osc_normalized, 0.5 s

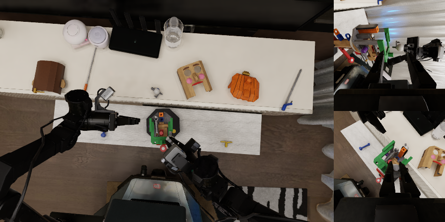R 324 -46 236, 56 64 -54, 77 -63 5, 9. L 374 64 210, 4 -98 -17, -9 -17 98, 44. Camera 384 -34 870, 5 1 -100, 8 -100 -1

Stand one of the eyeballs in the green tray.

[-0.052, 0.039, 0.017, 0.048, 0.046, 0.000, 1.00, 0.000, 0.000, 0.000, 0.000, 0.000, 0.000, 0.09]
